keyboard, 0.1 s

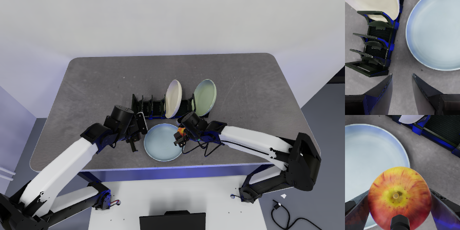R 62 744 386, -32 83 45, 83 1 56, 64. L -137 663 369, 24 79 56, 28 50 -82, 23. Camera 839, 1 84 55, 100 -1 0

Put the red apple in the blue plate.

R> a14 f1 s2 q1 x20
